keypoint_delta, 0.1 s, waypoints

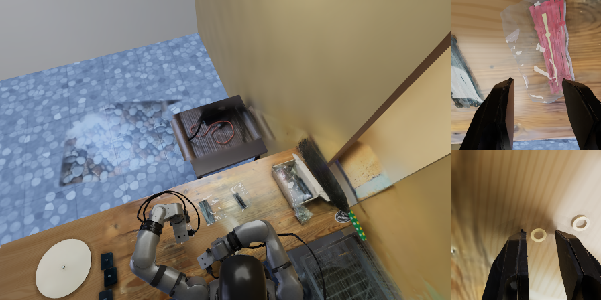R -24 1029 82, -1 100 1, -52 -1 86, 23. L -182 967 191, -1 100 -1, -96 -1 -28, 40. Camera 1041, 0 88 48, 100 0 0

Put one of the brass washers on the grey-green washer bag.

R501503500490500517513500478 L500500500496500498505500500
